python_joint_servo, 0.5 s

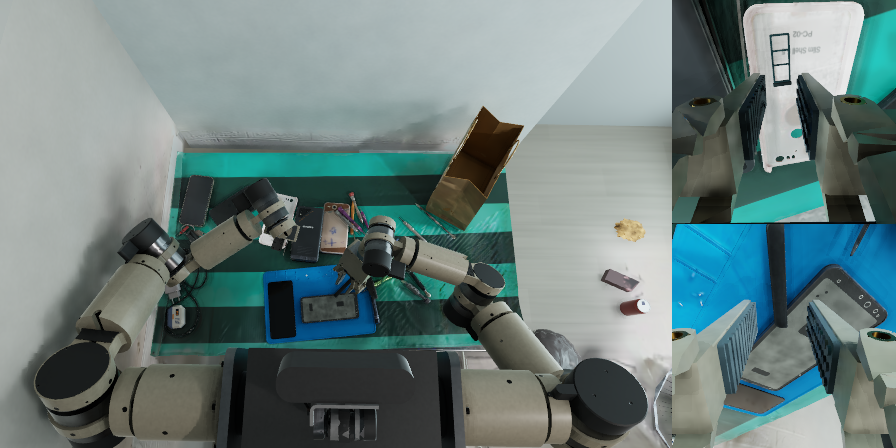R joints 153 -114 21 61 70 -93 -56, 264 -14 51, -26 23 -94, -71 -70 2, 29. L joints -143 -96 -33 73 -25 -105 -42, 416 166 48, 26 13 -96, 21 96 19, 18. Camera 72 13 1226, 30 0 -95, 2 -100 1
right.servo_j([2.676, -1.986, 0.358, 1.070, 1.228, -1.620, -0.977])
right.gripper.move(0.029)
left.servo_j([-2.502, -1.679, -0.570, 1.267, -0.432, -1.835, -0.726])
left.gripper.move(0.018)

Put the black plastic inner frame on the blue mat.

right.servo_j([2.747, -1.954, 0.428, 1.262, 1.167, -1.786, -0.505])
right.gripper.move(0.076)
left.servo_j([-2.545, -1.640, -0.595, 1.472, -0.622, -1.894, -0.576])
left.gripper.move(0.019)
